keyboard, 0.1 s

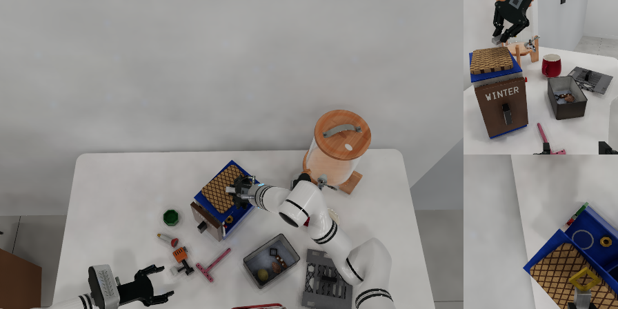R -3 1064 409, -41 81 41, -9 42 -91, 15. L -188 1124 175, 75 56 35, 42 0 -91, 62. Camera 1328, -1 90 44, 100 1 0

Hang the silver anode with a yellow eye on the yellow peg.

R> d6 f1 s6 i5 q7 l3 x15
